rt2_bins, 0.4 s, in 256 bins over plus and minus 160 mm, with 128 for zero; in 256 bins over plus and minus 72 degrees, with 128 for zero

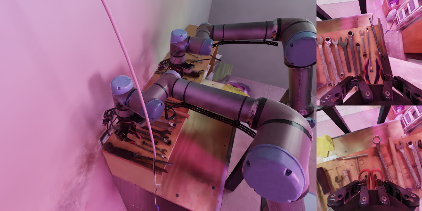R 645 -103 351, -1 0 -100, 30 95 0, 24. L 722 294 352, 3 0 -100, 16 99 0, 59. Camera 405 698 1092, 27 -62 -74, -92 -40 0

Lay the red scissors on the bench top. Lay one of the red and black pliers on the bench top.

0 128 128 128 128 128 128 254 128 128 128 128 128 128 201
